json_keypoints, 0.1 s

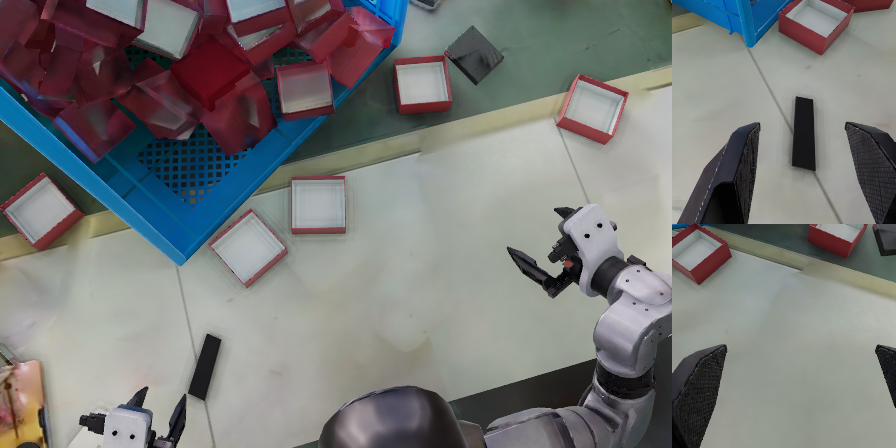R 234 -276 182, 75 32 -58, 39 -92 -1, 82. L 163 250 139, 72 -37 -58, -44 -90 2, 47. Camera 105 34 964, 26 -7 -96, -26 -96 0
{"right": {"points": [144.9, -314.0, 252.6, 214.8, -228.6, 183.1, 254.1, -322.9, 181.8]}, "left": {"points": [76.2, 293.8, 208.7, 148.3, 219.4, 139.5, 178.1, 279.8, 138.3]}}

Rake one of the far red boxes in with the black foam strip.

{"left": {"points": [76.5, 286.7, 171.8, 146.3, 211.6, 101.2, 177.6, 269.9, 101.2]}}
